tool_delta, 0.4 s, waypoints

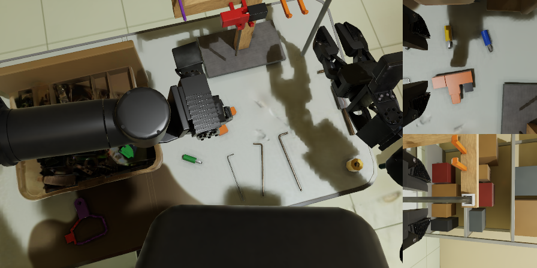R 293 610 388, -21 17 96, 98 -1 21, 26. L 10 700 192, 5 99 14, 96 -9 27, 48. Camera 780, 0 97 23, 100 0 0

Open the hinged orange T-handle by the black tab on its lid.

R500500500500500500499 L481544567513515482499
